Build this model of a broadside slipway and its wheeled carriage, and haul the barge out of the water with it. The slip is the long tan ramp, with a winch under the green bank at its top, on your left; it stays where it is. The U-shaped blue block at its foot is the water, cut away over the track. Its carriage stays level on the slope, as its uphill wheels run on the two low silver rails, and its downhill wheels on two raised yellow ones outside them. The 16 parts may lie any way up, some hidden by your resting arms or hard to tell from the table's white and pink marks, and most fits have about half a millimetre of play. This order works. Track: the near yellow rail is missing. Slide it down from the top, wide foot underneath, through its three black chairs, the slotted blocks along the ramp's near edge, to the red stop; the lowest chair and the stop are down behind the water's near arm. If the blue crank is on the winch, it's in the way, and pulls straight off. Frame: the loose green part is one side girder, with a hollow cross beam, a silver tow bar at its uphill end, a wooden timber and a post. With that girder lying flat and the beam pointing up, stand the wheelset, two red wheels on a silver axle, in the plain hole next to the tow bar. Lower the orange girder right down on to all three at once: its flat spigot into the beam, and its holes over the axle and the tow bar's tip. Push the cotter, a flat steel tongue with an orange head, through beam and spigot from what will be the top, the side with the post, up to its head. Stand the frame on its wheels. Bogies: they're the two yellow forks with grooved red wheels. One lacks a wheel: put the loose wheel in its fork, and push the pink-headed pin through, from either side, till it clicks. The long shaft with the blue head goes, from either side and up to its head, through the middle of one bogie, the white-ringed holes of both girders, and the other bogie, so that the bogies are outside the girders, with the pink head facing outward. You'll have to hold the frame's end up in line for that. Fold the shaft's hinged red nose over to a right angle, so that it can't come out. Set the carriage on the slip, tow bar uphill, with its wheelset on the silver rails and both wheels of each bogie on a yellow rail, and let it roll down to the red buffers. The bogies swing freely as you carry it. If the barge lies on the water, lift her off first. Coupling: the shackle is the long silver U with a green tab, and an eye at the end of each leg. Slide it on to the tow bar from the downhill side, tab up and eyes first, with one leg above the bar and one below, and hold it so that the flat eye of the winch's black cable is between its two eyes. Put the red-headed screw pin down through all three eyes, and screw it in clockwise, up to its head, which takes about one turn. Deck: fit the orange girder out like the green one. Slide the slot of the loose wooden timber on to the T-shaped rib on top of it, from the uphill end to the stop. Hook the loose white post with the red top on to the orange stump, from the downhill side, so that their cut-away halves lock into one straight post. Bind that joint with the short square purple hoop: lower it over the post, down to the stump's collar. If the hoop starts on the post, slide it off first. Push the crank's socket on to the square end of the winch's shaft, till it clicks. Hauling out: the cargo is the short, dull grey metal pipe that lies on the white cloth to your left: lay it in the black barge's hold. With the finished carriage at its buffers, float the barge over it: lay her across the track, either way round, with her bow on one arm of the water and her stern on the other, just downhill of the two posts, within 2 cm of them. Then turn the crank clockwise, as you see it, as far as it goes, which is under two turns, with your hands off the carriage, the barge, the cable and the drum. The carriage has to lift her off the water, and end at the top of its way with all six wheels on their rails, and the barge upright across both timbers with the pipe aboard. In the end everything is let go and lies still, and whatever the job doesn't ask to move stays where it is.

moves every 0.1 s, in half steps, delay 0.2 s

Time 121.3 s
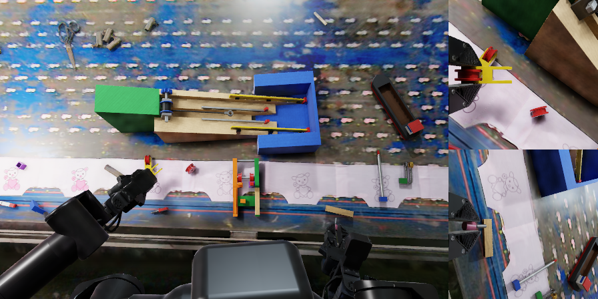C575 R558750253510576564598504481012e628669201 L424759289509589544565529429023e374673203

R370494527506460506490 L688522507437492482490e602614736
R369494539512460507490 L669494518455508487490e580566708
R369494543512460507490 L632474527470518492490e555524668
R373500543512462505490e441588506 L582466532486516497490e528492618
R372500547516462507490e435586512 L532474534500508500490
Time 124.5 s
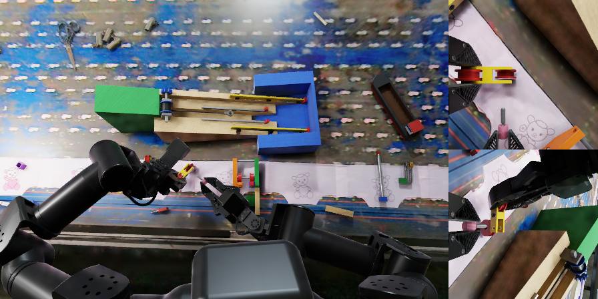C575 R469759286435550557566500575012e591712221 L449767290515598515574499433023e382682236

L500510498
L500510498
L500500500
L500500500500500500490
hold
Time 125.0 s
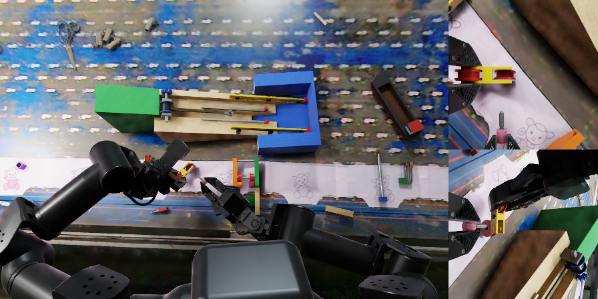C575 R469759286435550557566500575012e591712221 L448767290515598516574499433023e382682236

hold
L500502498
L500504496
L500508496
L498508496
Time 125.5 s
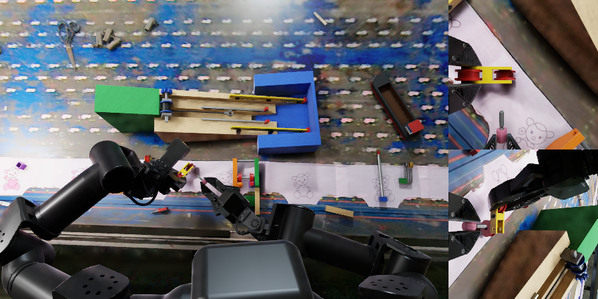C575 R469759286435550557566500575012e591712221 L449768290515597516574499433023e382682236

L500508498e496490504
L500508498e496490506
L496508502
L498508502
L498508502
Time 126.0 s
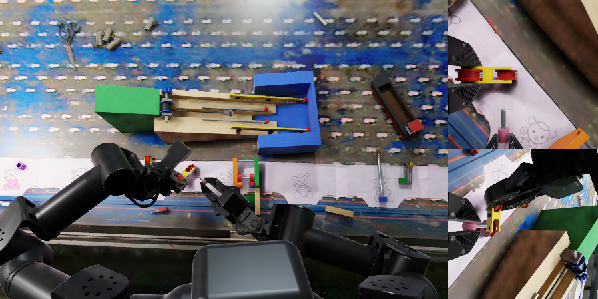C575 R469759286435550557566500575012e591712221 L449770290516597516574499433023e382681236

L500508500
L500508500
L502510498
L502510500
L502510498
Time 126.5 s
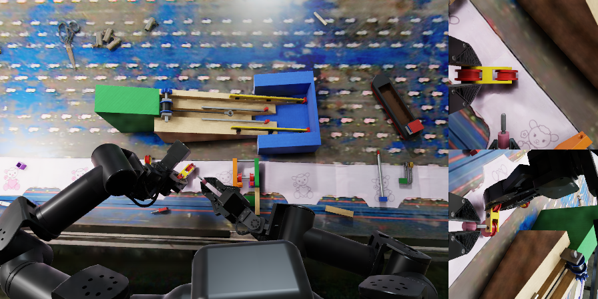C575 R469759286435550557566500575012e591712221 L448771290515597517574500433023e382681236

L500508500
L500510498e500494504
L502506500
hold
hold
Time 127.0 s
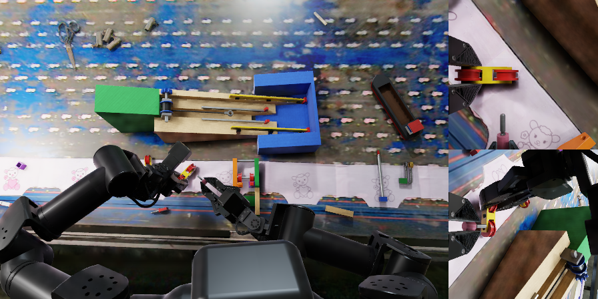C575 R469759286435550557566500575012e591712221 L449773289516597516574499433023e382681236

hold
hold
R496516506498500500490
R491532511496502502490
R485544515
R483548515496500504490
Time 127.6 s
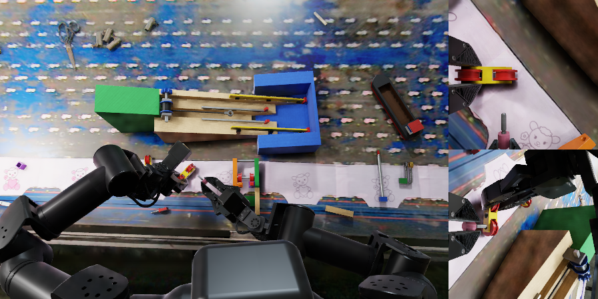C575 R469762287435550557566501575012e590713221 L449773290515597516574499433023e382681236

R485540509
R491526509
R492510505
R494502502
R494496500
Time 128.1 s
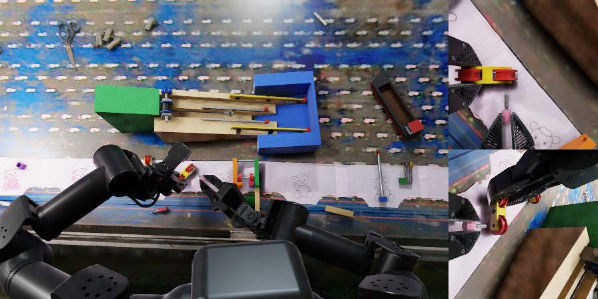C575 R467771290434550556566504575012e586714221 L449773290515597516574500433023e382681236

R496496500
R496496500
R496496500e495504492
R496496500e495504492
R496498496
R494498496
R494498498
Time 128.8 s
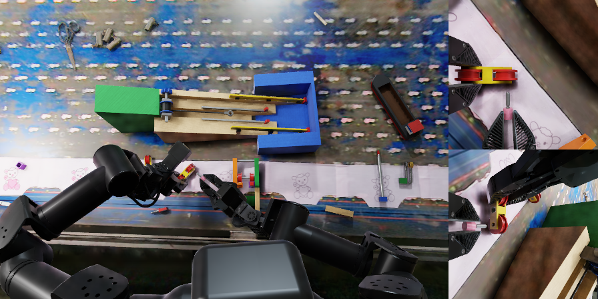C575 R467771290434550556566503575012e585715221 L449773290515597516574500433023e382681236

R496498498
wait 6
R490498505500502502490
R481496513
R487498511
R497498508
R504500506
R502500504
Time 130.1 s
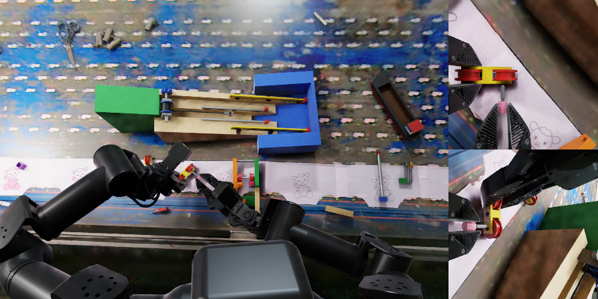C575 R464770291434550556567505574012e583716221 L449773290515597516574500433023e382681236

R502500504
R502500504
R502500504
R502500504
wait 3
R502502500
R502502502
hold
hold
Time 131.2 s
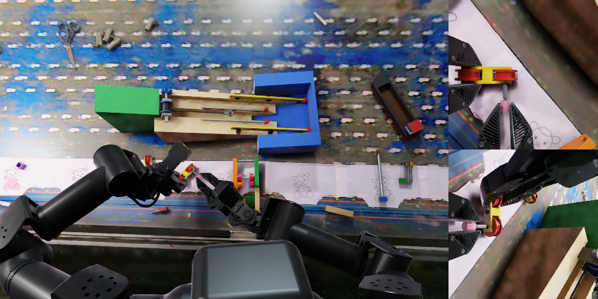C575 R464770292434550557567504574012e583716221 L449773290515597516574500433023e382681236

hold
hold
R500498498
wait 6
R498500500
R496500504
R494500506
R491498507
R491498507
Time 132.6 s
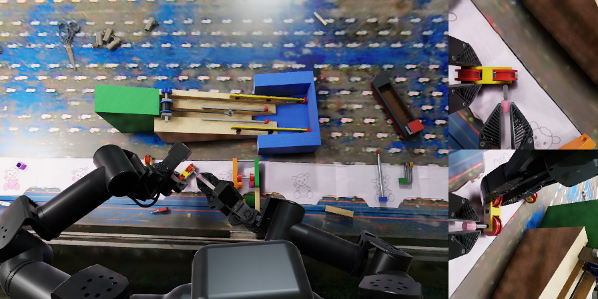C575 R464770292434550557567504574012e582716221 L449773290515597516574500433023e382681236

R491498507
R491498507
R492498505
R492498505
R491500507
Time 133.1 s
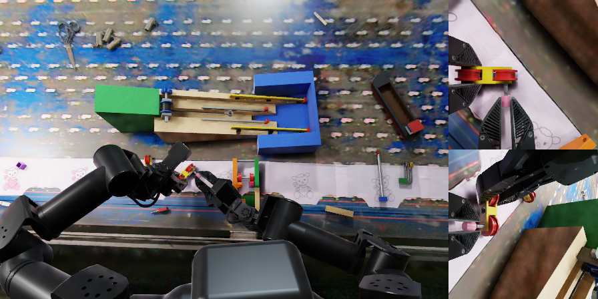C575 R462770293434550557567504574012e581716222 L449773290515597516574500433023e382681236

R491500507
R491498507
R491498507
R491500507
R494500506
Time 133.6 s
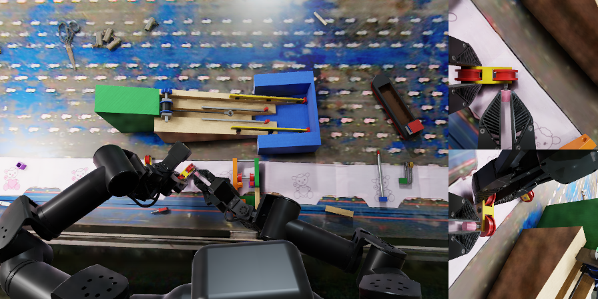C575 R461770295434550557567504574012e580716223 L448773290515597516574500433023e382681236

R496498502
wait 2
R496498504
R494498506
R492498505
R492496505
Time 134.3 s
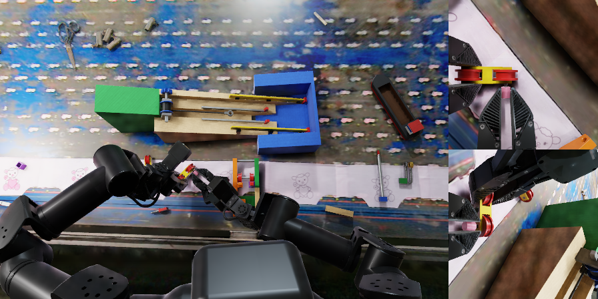C575 R460770295434550557567504574012e578716224 L449773290515597516574500433023e382681236

R494496506
R492496505
R491496507
R491494507
R491494507
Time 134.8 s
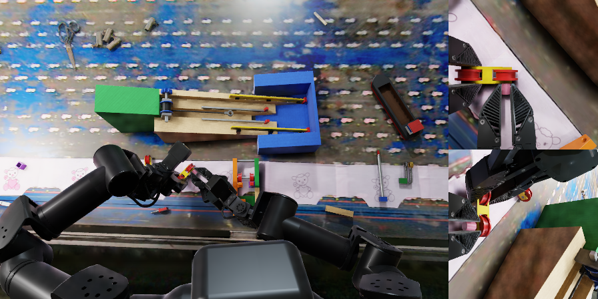C575 R459770296434550557567504574012e577717224 L448773290515597517574500433023e382681236

R489492507 L502500496
R489492507 L504500496
R489492509 L506500494
R491492507 L506500494
R494492506 L509500493
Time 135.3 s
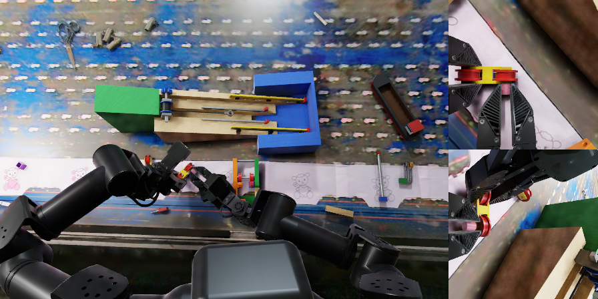C575 R458770297435551556567504574012e577717225 L447773291514598517574501433023e382681236

R494492506 L511500493
R494492506 L509500493
R494492506 L509500493
R494490506 L511500491
R494490506 L511500491
R496492506 L511500491
R500492502 L511500491
R504494498 L511500491
R506496494 L509500491
R509498493 L507500492
R506498494500502500523 L504500496
R502498498500502500523
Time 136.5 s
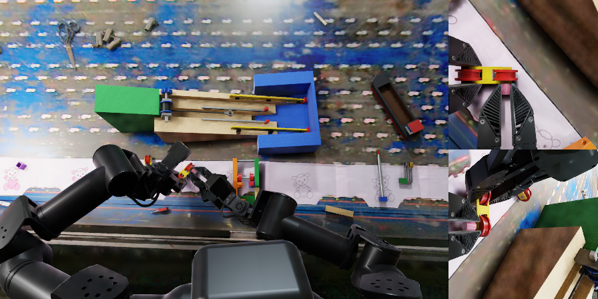C575 R459770296434550556567504574012e577717225 L448773290515597517574500433023e382681236

R500498500500500500520
R500500500500500500508 L496502502
L496502502
L496500502
L496500502
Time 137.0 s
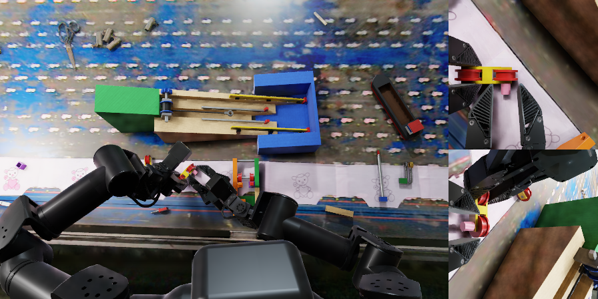C575 R460770296435550557567504574033e579716224 L449773290516597516574499433023e382681236

L496500502
L496500502
L496500502
R517494483 L496500502
R534486468
R545486459
R545486459
R534490466
R526492476
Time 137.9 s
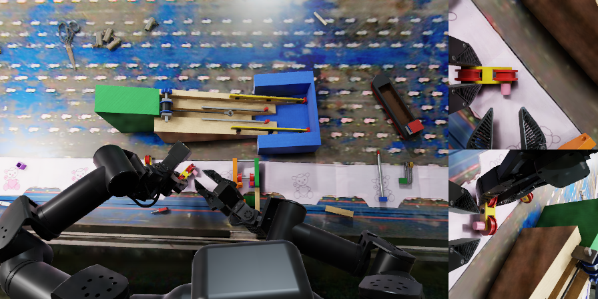C575 R467766290434550557567504574033e585715220 L449773290516597516574499433023e382681236

R513496487
R506500494
hold
hold
hold
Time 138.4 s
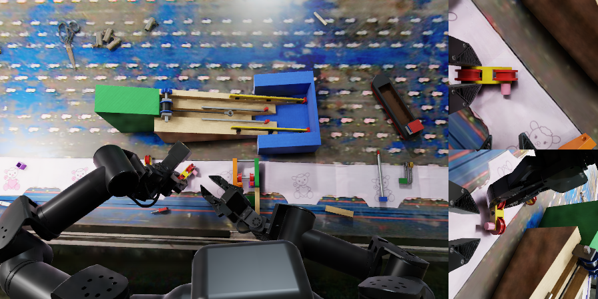C575 R470765287435550557567504574033e590713218 L449773290515597516574499433023e382681236

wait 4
L500500500500500500524
L500500500500500500524
L500500500500500500519
L500500500500500500508
hold
hold
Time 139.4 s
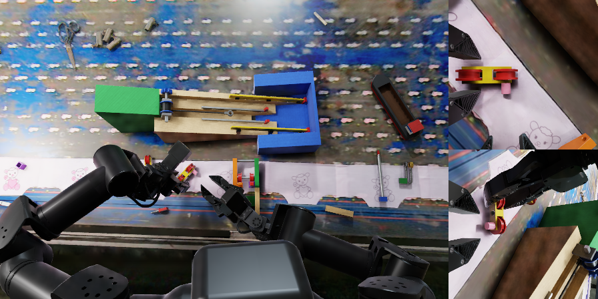C575 R470765287435550557567504574033e590713218 L449773290515597516574499433044e382681236

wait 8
R509484487 L496476496
R518468475 L493454491
R537450456496500498500 L490440495
R554436446492502497500 L490438497
R578430441484506495500 L492452499
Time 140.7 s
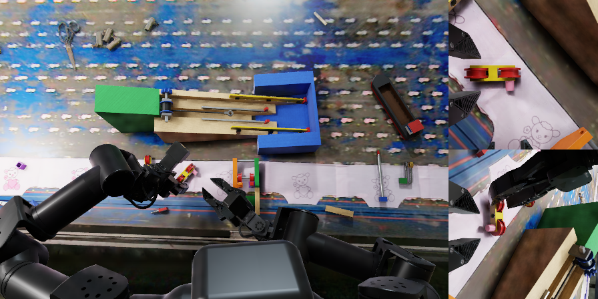C575 R474759281435551556568505573033e596709215 L448766288515598515574499433045e380678235

R598434443474510492500 L494466500
R616440452473512490500e575436457 L496482498
R623446460471514490500e577422461 L498492502
R633460465471518488505
R640468475473518486505
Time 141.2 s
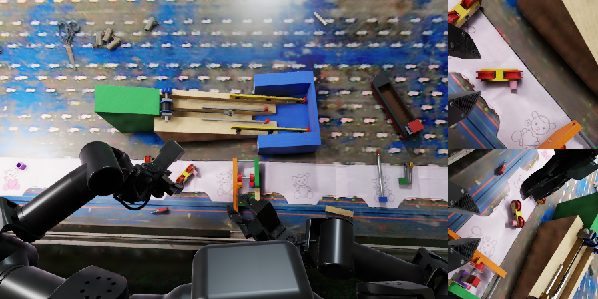C575 R499744266443568547574518564033e614691210 L446759287515598516574500433045e378674235

R644480480471518484500
R647488484473518482500
R647496484473516482500
R652506476469516480500e458210591 Le498488504
R662514483470518476500e435278546 Le498488504
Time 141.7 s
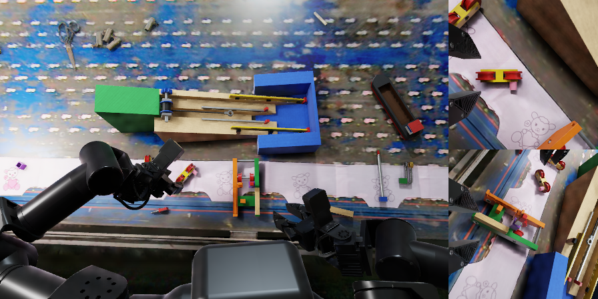C575 R532738261457583535586525545037e629647214 L446759287515597516574500433045e378673235

R661514497474520474500
R652518510477522478500
R647522516479520479500 L502502496
R645532520477522478500
R639540523477522478500
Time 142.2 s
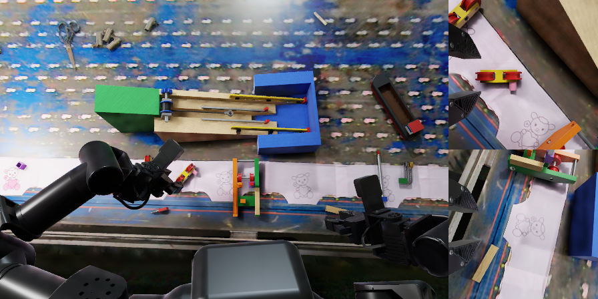C575 R570743258478596517596518522037e620608225 L446759288515597516574500433045e377672235

R628556531479520479500
R620566536481520481500e519560547
R599584545485516485500e529588548
R585594554489514489500
R555582544492508495500
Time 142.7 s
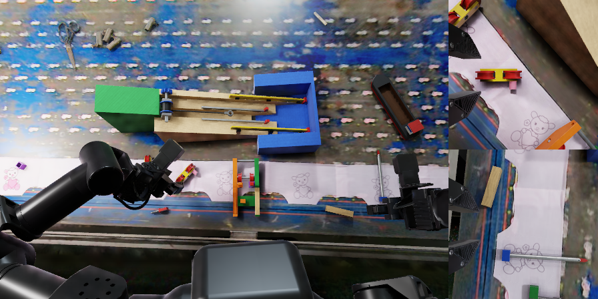C575 R602758266498600502600502502037e619614234 L446759287515597516574499433045e377672235

R534564532
R511534513
R504514500 Le498490504
R498504500 Le498490504
L498498504
